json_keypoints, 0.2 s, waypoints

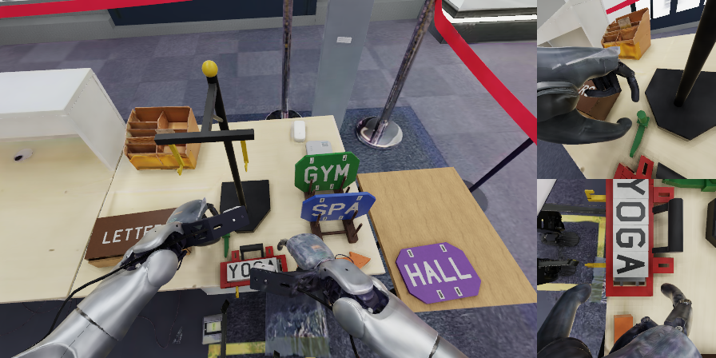R 391 -61 43, 1 33 -94, 100 8 4, 75, tips 72 61 133, 64 161 132, 38 110 68, 21 117 74, -1 120 70. L 490 103 70, 6 -36 -93, -98 -18 1, 31, tips 54 -101 134, 42 -144 136, 17 -115 74, -1 -124 83, -22 -128 77. Camera 227 -36 638, 58 0 -82, -4 -100 -3
{"right": {"points": [390.5, -100.8, 156.2, 343.8, -64.9, 41.2, 438.9, -57.3, 44.6], "thumb": [71.9, 60.6, 132.7], "index": [64.2, 161.4, 131.9], "middle": [37.6, 110.2, 68.0], "ring": [20.6, 116.6, 74.0], "little": [-0.9, 119.9, 69.7]}, "left": {"points": [483.6, 147.0, 181.3, 465.1, 98.7, 70.0, 515.6, 108.1, 69.4], "thumb": [54.2, -101.5, 134.3], "index": [42.3, -144.1, 136.1], "middle": [16.9, -115.4, 74.2], "ring": [-0.8, -124.4, 83.4], "little": [-22.3, -127.9, 77.2]}}

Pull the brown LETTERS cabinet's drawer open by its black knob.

{"right": {"points": [387.8, -109.9, 162.7, 340.1, -72.7, 48.0, 437.9, -64.2, 52.2], "thumb": [72.0, 61.4, 132.8], "index": [64.3, 161.8, 131.9]}, "left": {"points": [473.4, 156.8, 184.1, 453.5, 112.8, 70.7, 508.4, 123.1, 70.8], "thumb": [54.2, -101.7, 134.2], "index": [42.2, -143.6, 135.9]}}
